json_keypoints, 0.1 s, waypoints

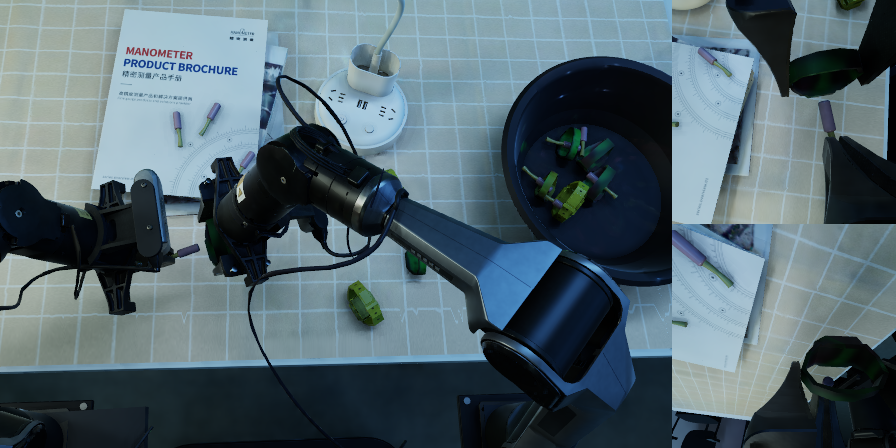R 220 75 115, -8 42 -90, -95 -30 -5, 61. L 202 139 115, 8 -50 -86, -99 -16 0, 5. Camera 5 -1 851, 31 -8 -95, -1 -100 9
{"right": {"points": [230.2, 24.6, 223.6, 258.6, 87.1, 117.1, 181.7, 62.5, 112.8]}, "left": {"points": [191.7, 198.4, 218.5, 189.5, 136.9, 114.8, 213.9, 140.9, 114.8]}}

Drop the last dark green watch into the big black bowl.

{"right": {"points": [230.1, 24.3, 223.4, 253.8, 85.4, 116.9, 186.6, 64.1, 113.2]}, "left": {"points": [203.9, 158.3, 221.0, 202.9, 98.3, 116.6, 222.6, 101.4, 116.5]}}
